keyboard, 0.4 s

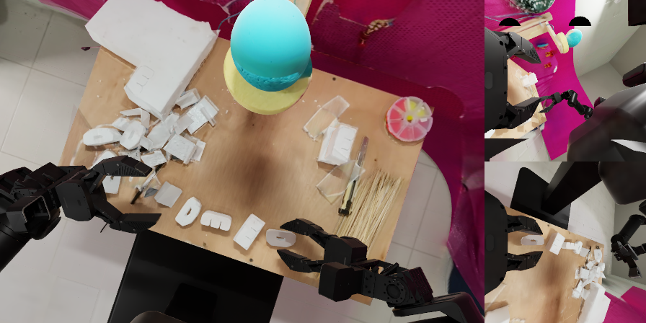R 94 675 -150, -64 76 8, 13 1 99, 48. L -156 543 -43, 99 -14 -1, 6 44 -90, 92. Camera 749, 0 100 4, 100 0 0

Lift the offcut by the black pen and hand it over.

R> d2 r12 w7
